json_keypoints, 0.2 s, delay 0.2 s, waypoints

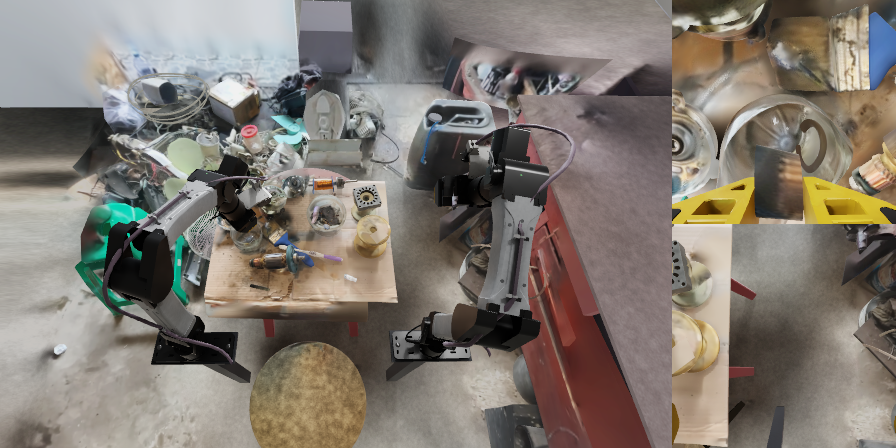R 273 -350 322, 48 1 -88, 1 -100 -1, 94. L 326 194 109, 17 -13 -98, -73 -68 -4, 17. Camera -184 -35 988, 50 -3 -87, -1 -100 2
{"right": {"points": [214.5, -351.5, 427.4, 271.9, -292.8, 322.9, 273.2, -406.7, 321.8]}, "left": {"points": [305.4, 209.3, 226.5, 312.5, 181.2, 108.6, 339.8, 206.7, 110.1]}}

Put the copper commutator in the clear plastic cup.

{"right": {"points": [214.5, -351.4, 427.6, 272.0, -292.7, 323.2, 273.3, -406.7, 322.1]}, "left": {"points": [301.8, 206.6, 188.4, 307.5, 186.5, 69.9, 322.0, 200.2, 69.9]}}
